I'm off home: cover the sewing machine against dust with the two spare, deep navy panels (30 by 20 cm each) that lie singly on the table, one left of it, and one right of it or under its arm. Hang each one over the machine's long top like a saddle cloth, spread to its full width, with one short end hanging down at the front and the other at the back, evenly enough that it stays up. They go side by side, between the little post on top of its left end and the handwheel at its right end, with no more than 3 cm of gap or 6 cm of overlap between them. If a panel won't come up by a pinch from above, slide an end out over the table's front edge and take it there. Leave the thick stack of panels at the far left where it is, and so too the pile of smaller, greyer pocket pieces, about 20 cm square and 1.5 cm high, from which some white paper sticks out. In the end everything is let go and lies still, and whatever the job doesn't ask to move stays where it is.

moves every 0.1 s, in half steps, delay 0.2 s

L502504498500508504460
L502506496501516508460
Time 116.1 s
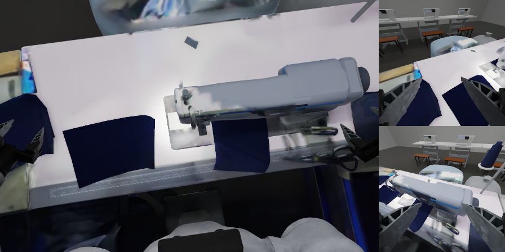C580 R599694291460559570587503548082e607663171 L396722290520557580597500476083e410681166

L503516494500530516472
L507524491502542524491
L507528489501548526500
L507530487499552526500
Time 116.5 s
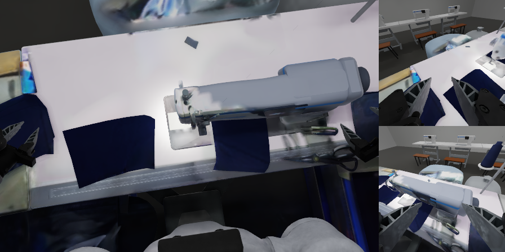C580 R599694291460559570587503548082e607663171 L398724289530558576589512456041e406677169

L505528488501552528500
L505528490501550528500
L505526490501550528500
L505524490501552528500
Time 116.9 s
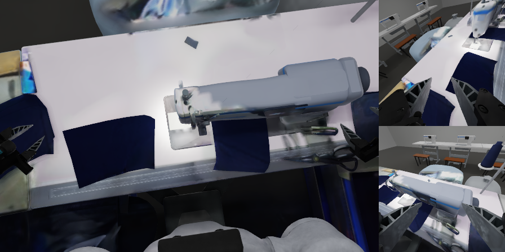C580 R599694291460559570587503548082e607663171 L400730286544565562561528426041e399670176

L507526491501552528500
L507526491501552528500
L507526489501552528500
L505524490503552528500
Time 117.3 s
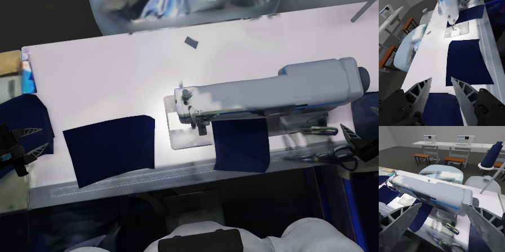C580 R599694291460559570587503548082e607663171 L402736283551574544521539410041e394663185

L507524491503552528500
L505524490501552528500
L507522491501554528500
L505522490501554528500
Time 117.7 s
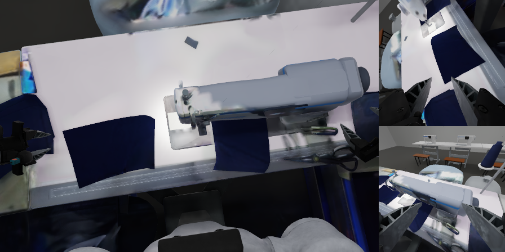C580 R599694291460559570587503548082e607663171 L404741281548584527477541412041e390655195

L509524489501552526500
L509524487501552528500
L509522487501554528500
L511520491501554526500
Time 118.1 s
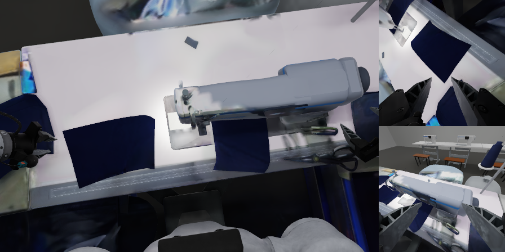C580 R599694291460559570587503548082e607663171 L404746279536593512437533430041e389646205

L511520493501554526500
L511520493501552526500
L518546486500536518500
L524572480501522510500
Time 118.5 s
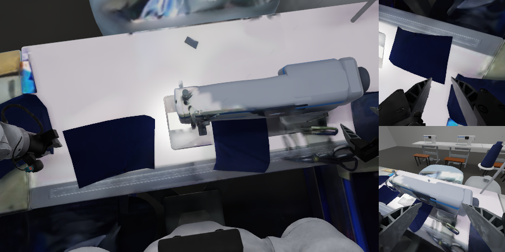C580 R599694291460559570587503548082e607663171 L404750278518598502410518461041e390643212

L518582476498512504500
L514578479e513502568
L503556488e513500556
L501538486
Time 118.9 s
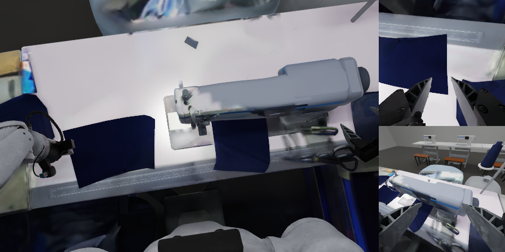C580 R599694291460559570587503548082e607663171 L409765276515599503406515470041e391643220

L500518496
L500506498
hold
hold
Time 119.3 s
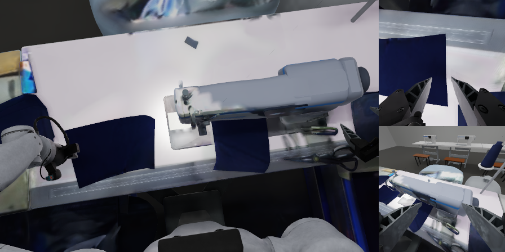C580 R599694291460559570587503548082e607663171 L409770274514599501406514470041e392643227

hold
L500506502
L500516500
L498524498
L498528496e512502537
L498520498e515496536
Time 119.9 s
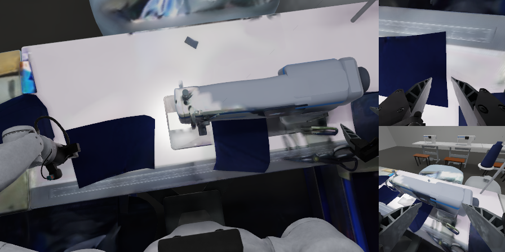C580 R599694291460559570587503548082e607663171 L409773274514599501406514470041e393644229

L495512493
L496510496
L498510498
L500504498e508494517
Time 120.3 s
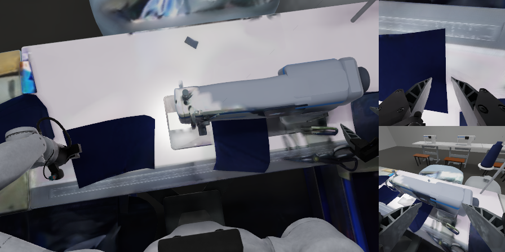C580 R599694291460559570587503548082e607663171 L408776274514599501406514470041e395644234

Le507494515
hold
hold
L500504500500498500460
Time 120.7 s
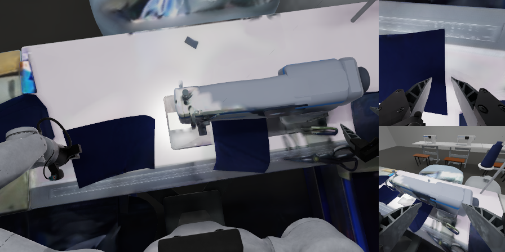C580 R599694291460559570587503548082e607663171 L408776274514599501406514470041e395643235

L500506500500498500460
L502504498500500500475
L500502500500500500491
L500502498500500500491e510492519
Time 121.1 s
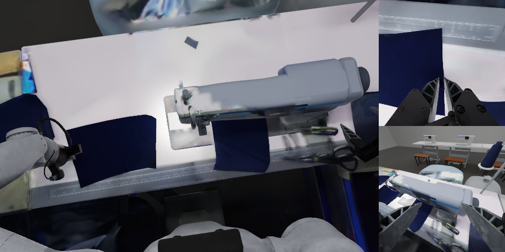C580 R599694291460559570587503548082e607663171 L408776274514599501406514470009e396643236

L500502498500500500491e512490521
L498502498
hold
L498502496
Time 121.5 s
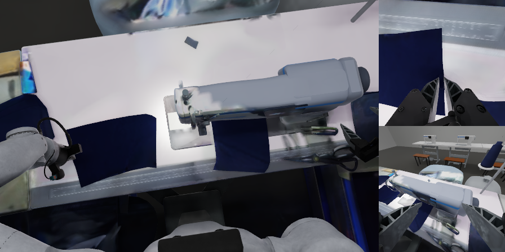C580 R599694291460559570587503548082e607663171 L409777274514599501406514470009e397642238

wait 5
L500490504
L501476510
L503446526
L504424539
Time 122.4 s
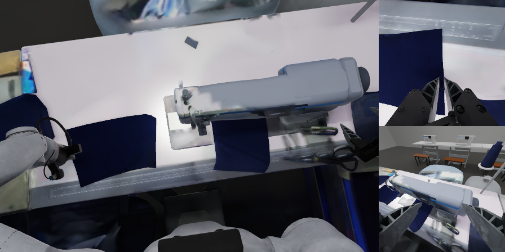C580 R599694291460559570587503548082e607663171 L409774275514599501406514470009e397640238

L503412553502500502491
L503410555
L506414563500500502491
L505420569
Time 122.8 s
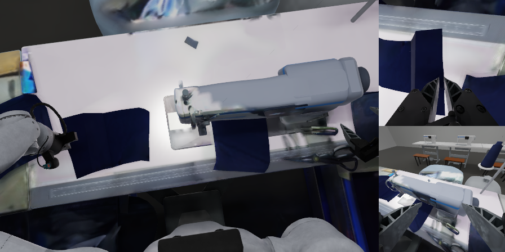C580 R599694291460559570587503548082e607663171 L409758283514599500406513469009e398632237

L503428587502488504491
L502434597501474506491
L504444601499472506491
L506454603500474504491
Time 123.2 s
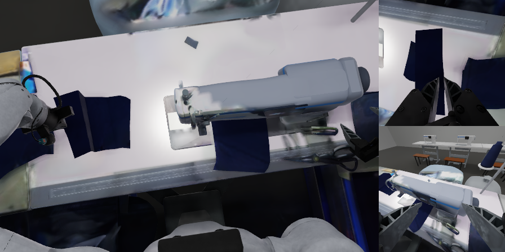C580 R599694291460559570587503548082e607663171 L411743299513599501410512459009e404625243

L516460598499470506491
L527460593499466506491
L537464574500458504491
L541470556500448504491
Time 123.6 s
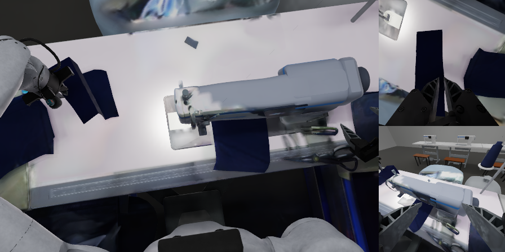C580 R599694291460559570587503548082e607663171 L415734319510599502423509437009e414623254

L549476537498446502492
L557476530498446502492
L564476524498446502492
L570476523500446502492
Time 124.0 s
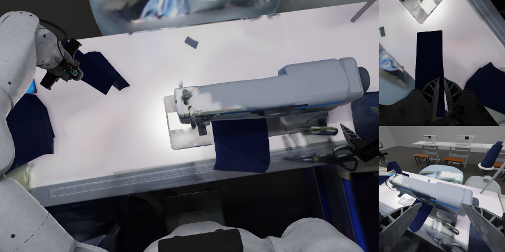C580 R599694291460559570587503548082e607663171 L425729329507600505455507411009e423621260

L589478519500454500492
L605478516498464500492
L617478514498472500492
L624482510500476500492
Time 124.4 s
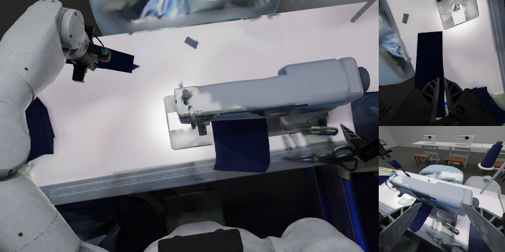C580 R599694291460559570587503548082e607663171 L442724333504600506491507401009e431619264

L628486507500478500492
L628486507500480500492
L628490507502486500492
L626492508506492501492
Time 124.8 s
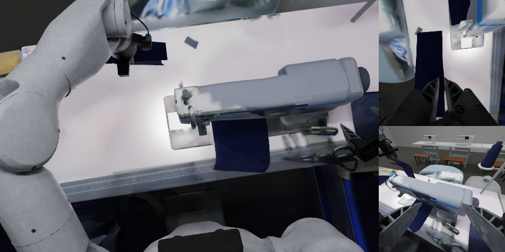C580 R599694291460559570587503548082e607663171 L467720335503600507510506401009e442619268

L628496507508498501492
L628496507510500501492
L630498505510502501492
L630498505510502501492
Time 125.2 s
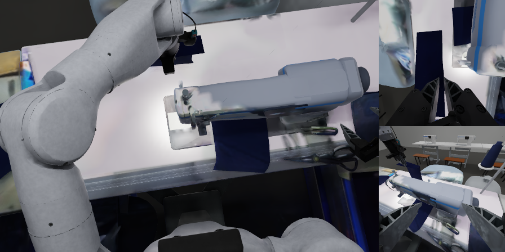C580 R599694291460559570587503548082e607663171 L493719337501599513515513402009e455621271

L626500506510502501492
L624500504510502501492
L604500504508502501492
L588500503508502501492
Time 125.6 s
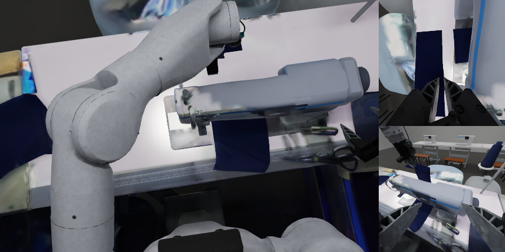C580 R599694291460559570587503548082e607663171 L518718339500598520515520403009e470626273

L556500504
L536502500
L514500501
hold
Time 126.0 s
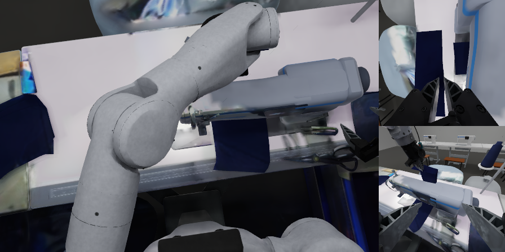C580 R599694291460559570587503548082e607663171 L531718339500597524514523404009e480630272

hold
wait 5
L501498488
L502494476502500500492
L507484448
